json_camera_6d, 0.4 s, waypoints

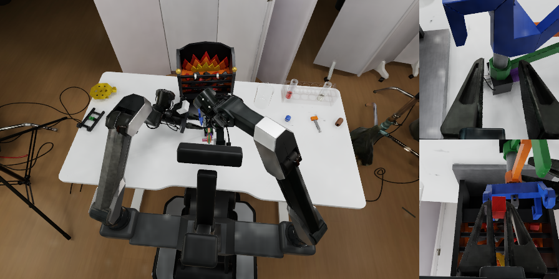R 26 -63 893, -6 -1 100, -100 4 -6, 11. L -36 -67 995, 96 21 18, -10 86 -50, 33. Camera 902, 1 -50 -87
{"right": {"position": [0.026, -0.063, 0.893], "rotation": [0.038, 0.999, 0.015, -0.998, 0.038, -0.057], "gripper": 0.011}, "left": {"position": [-0.036, -0.067, 0.995], "rotation": [0.258, -0.463, -0.848, -0.101, 0.860, -0.500], "gripper": 0.033}}

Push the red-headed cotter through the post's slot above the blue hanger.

{"right": {"position": [0.012, -0.051, 0.908], "rotation": [0.098, 0.995, 0.011, -0.992, 0.099, -0.077], "gripper": 0.000}, "left": {"position": [-0.036, -0.067, 0.995], "rotation": [0.258, -0.462, -0.849, -0.101, 0.860, -0.499], "gripper": 0.032}}
